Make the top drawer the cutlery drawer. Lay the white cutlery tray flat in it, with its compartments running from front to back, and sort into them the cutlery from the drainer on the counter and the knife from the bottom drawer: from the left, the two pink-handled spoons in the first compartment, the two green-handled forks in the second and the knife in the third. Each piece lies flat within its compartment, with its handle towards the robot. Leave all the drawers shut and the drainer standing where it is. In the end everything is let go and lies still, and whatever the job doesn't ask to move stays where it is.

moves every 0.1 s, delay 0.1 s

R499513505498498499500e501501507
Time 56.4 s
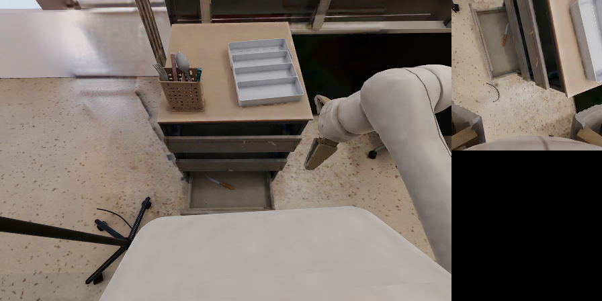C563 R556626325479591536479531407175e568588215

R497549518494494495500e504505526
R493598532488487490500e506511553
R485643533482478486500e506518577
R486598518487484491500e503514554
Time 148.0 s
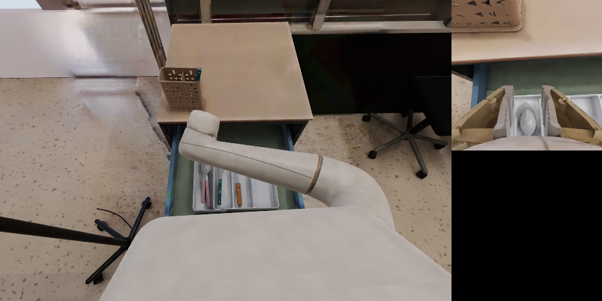C563 R478663356499575566400497501033e560602260

R502467512516503504500e531551524
R504470512515503504500e523540518
R501469513516501503500
R500468513517501502500
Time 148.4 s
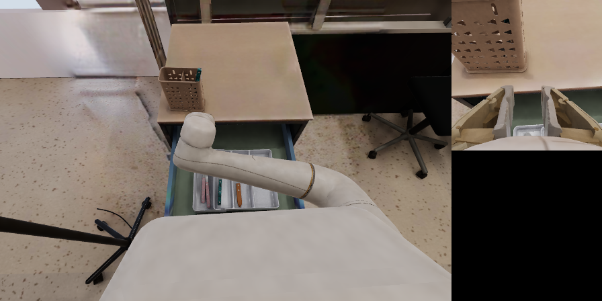C563 R478650361499558581400494503033e567615266

R500468514517501501500
R499469514517501501500
R499467515518501501500e502519514
R498469515517500501500
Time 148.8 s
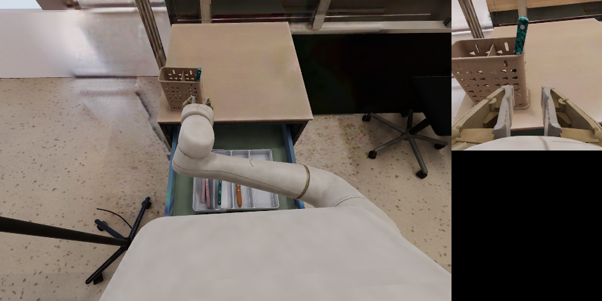C563 R477633368500530595400492503033e569622271

R498474515515500500500
R499475514514501500500e498516515
R498488508507500501500e499514513
R498500503
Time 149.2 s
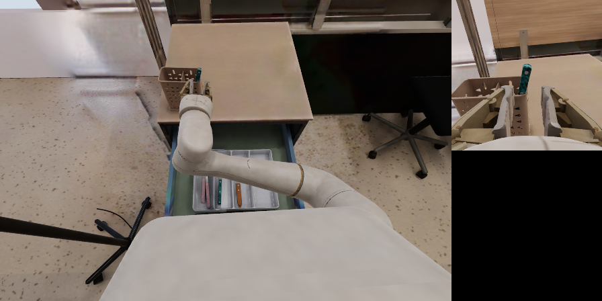C563 R477624373501512599400491502033e569627275

hold
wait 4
R501500506500500503500
R501500512500499506500
R500500517500498509500e502528518
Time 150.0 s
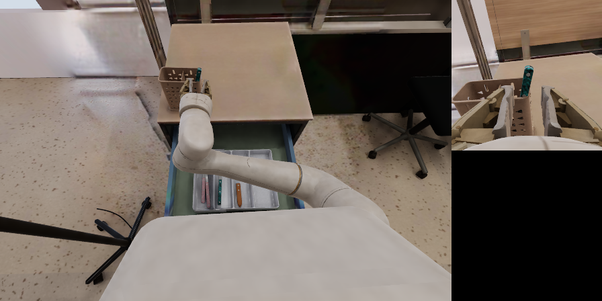C563 R476624374499513599401488501033e569629277

R500500517499499509500e501534522
R501505513498499507500
R499503510499499504500
R499501509e497523514
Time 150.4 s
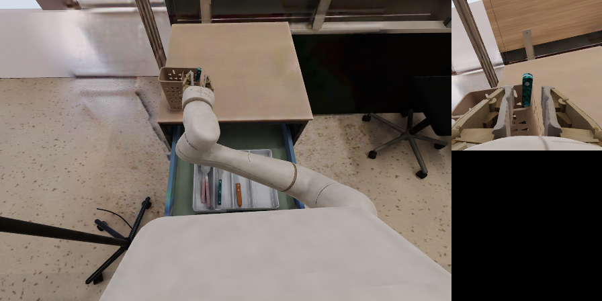C563 R477623380496513599403478499033e569639283

R499501509500500502500e495528517
R497506507499499503500
R499503506
R499501506e494520512
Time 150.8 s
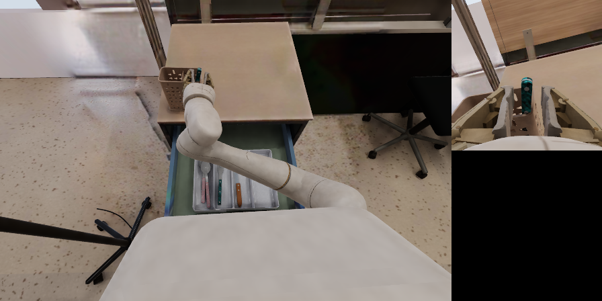C563 R477624383495513599403476499033e567647288

R499501506e492525515
R496506506
R498502504
R499500501500500500467e496509506
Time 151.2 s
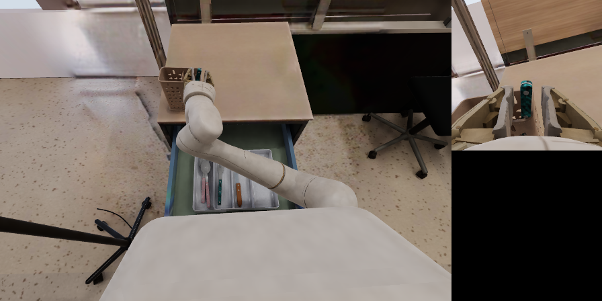C563 R477624385495513599403476499033e566652291

R499499500500500500467e497509505
R498502500500500500481
R498501500500500500492
R499501499500500500492
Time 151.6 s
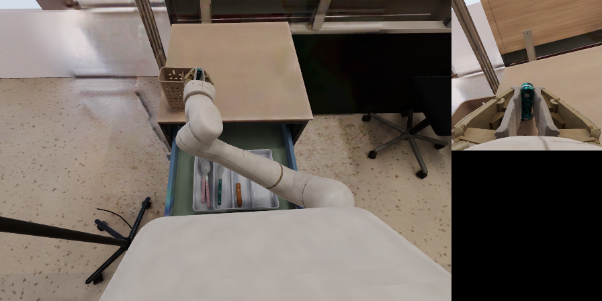C563 R477624385496513599403476499008e565653292

R499501499500500500492
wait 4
R499492500
R499483500
R501469500
R503460500e490486499
R504451499e488480497
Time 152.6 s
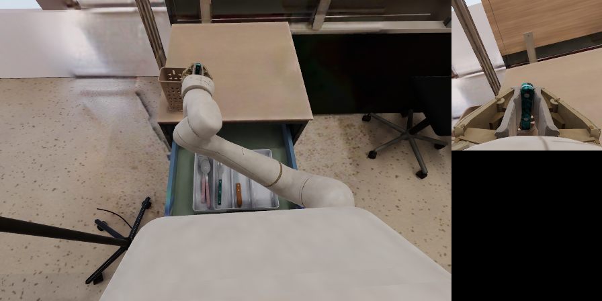C563 R477615386496514599403477499008e562649291

R503446499
R503441499
R503440498
R503441494500500501492
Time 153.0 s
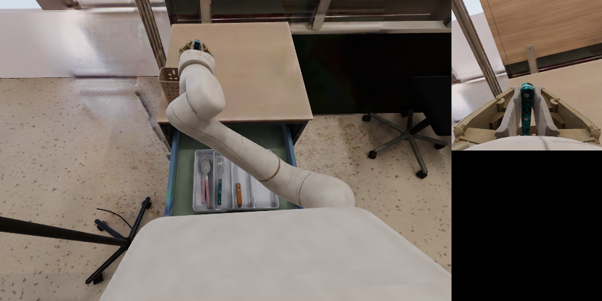C563 R478595386496514599403476499008e556638289

R503442490498500501492e484457481
R502458477495500500492e489460478
R503472468493500499492
R502482469492500500492
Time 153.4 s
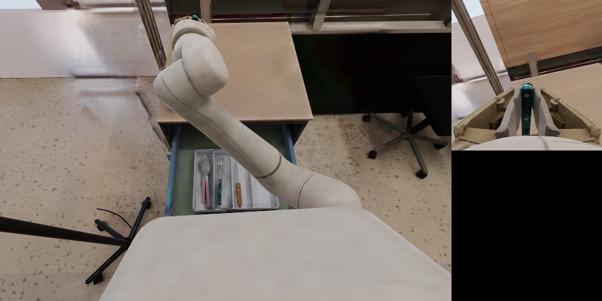C563 R479580379495522597403477501008e551626283

R502486479495500501492
R500488483496500500492e499481485
R502492484496500500492e500481483
R504488484497501500492
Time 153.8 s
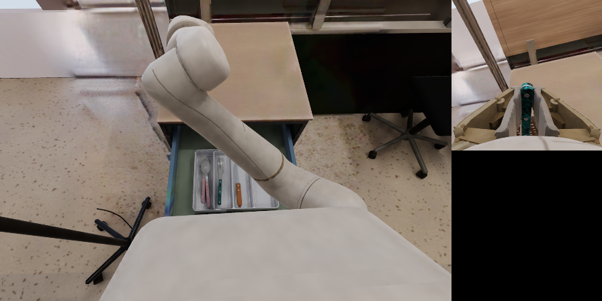C563 R478577371494531595403477502008e550620279

R504491488
R502493491498501500492
R501495491e501487488
R501494492499500500492e502486486
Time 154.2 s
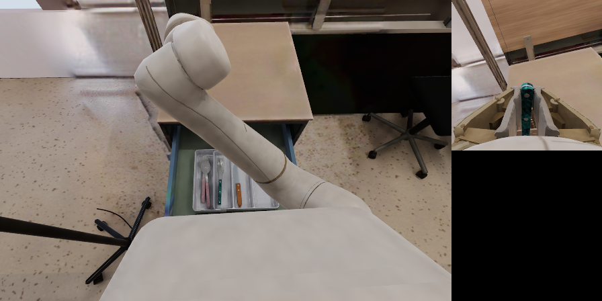C563 R479576368495534594403477503008e550616276

R506492493499501499492
R504494494
R502495494499500500492
R501496495e502490489
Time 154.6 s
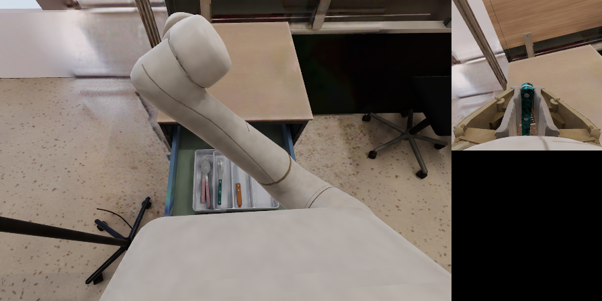C563 R479575365495537593403478504008e550612271

R501495497501492479492e503484484
R505494499504484457492
R503493499504480450492
R502494499504480450492
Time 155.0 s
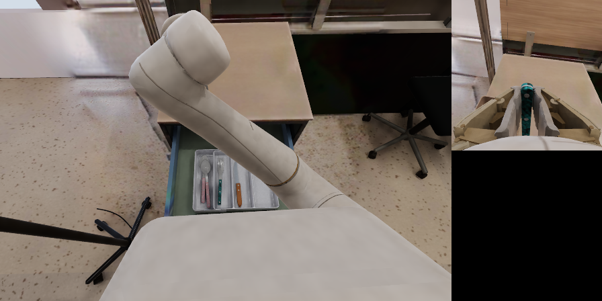C563 R479576364494537593406528483008e551607267

R502494499504480451492e500482483
R502495499504480450492e500481482
R504492498505481449492
R500493498504480450492
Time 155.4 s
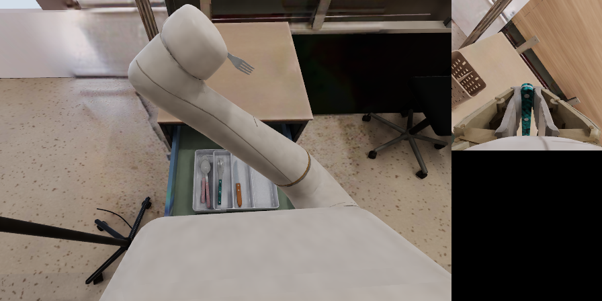C563 R480577364493537593459584463008e551603263

R500494498503489472492
R501495498502498494492e500494494
R501496499
R502496499
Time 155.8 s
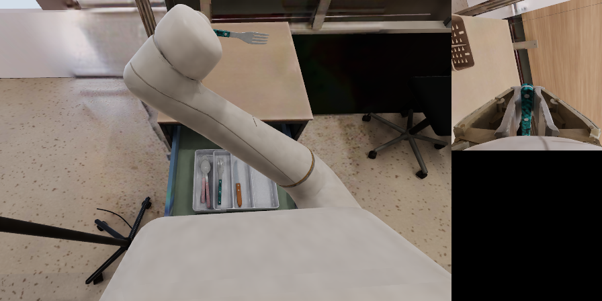C563 R480576364493537593484591462008e550601261

R500496499
R501496499
R501497499
R501498500
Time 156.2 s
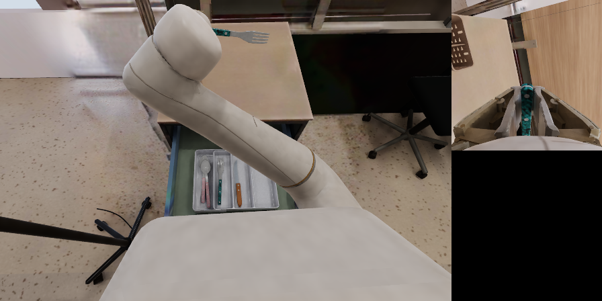C563 R480576364493536593484592463008e550600261

hold
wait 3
R498505499499499498492e501500500
R491519495497495493492e503501499
R483540490494490486492e507502497
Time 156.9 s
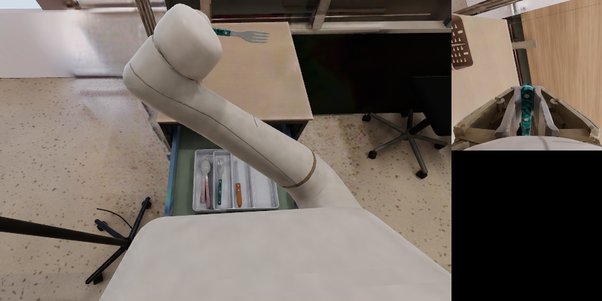C563 R479578363492538592489592461008e551600260

R479562485491486481492e511503496
R480582478488483476492e514504494
R486600470485481472492e517504492
R496614462481479471492e518505491
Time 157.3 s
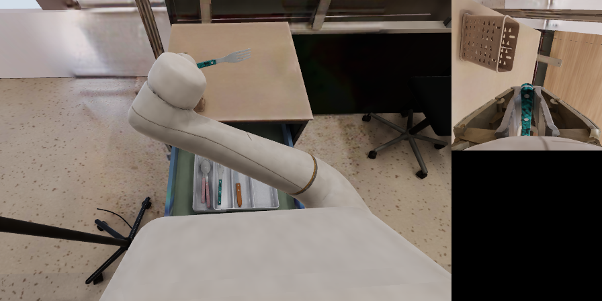C563 R470609353486556581530581449008e556601258

R508624453478478471492e520505490
R522627444476479472492e520506488
R534624435475479473492e520505487
R543615429474481476492e519505487
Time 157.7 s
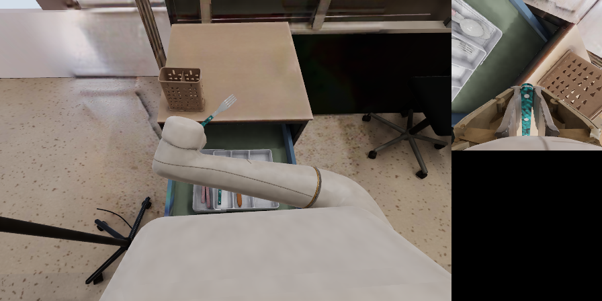C563 R476659330492584553574541446008e563603254

R548602427474484480492e517505487
R548585430476486483492e515505489
R544566438479489487492e512504490
R534546451484493491492e509503492
